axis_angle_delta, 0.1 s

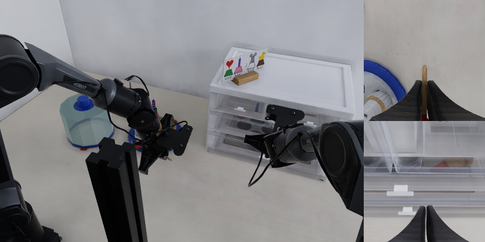R 427 -153 118, 76 2 -64, 2 -100 0, 0. L 319 124 80, 37 -4 -93, -93 2 -38, 4. Camera -199 -140 657, 72 30 -62, 38 -93 0

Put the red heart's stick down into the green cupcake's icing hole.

right position: 0.0 0.0 0.0; rotation: -0.25 -0.94 -0.21 0.1; gripper: 0.0
left position: 4.3 1.5 1.5; rotation: 0.79 -0.12 -0.60 21.5; gripper: 0.0
